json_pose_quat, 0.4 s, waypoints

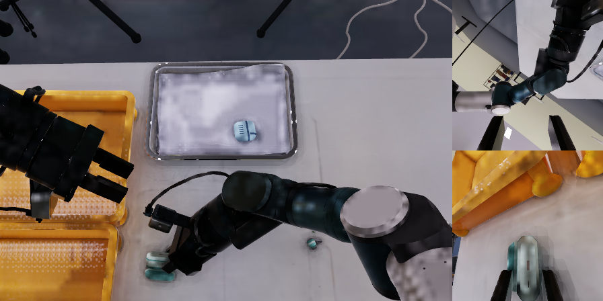R 244 104 27, -34 68 -65, 83 -11 -55, 30. L 307 137 341, -30 -82 -49, 81 6 -59, 47. Camera 131 -6 860, 39 -1 -92, -1 -100 0
{"right": {"position": [0.244, 0.104, 0.027], "rotation": [0.416, -0.744, -0.520, -0.064], "gripper": 0.030}, "left": {"position": [0.307, 0.137, 0.341], "rotation": [0.122, 0.480, 0.716, -0.492], "gripper": 0.047}}

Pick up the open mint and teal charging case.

{"right": {"position": [0.245, 0.107, 0.028], "rotation": [0.417, -0.741, -0.522, -0.063], "gripper": 0.026}, "left": {"rotation": [0.121, 0.480, 0.717, -0.491], "gripper": 0.048}}
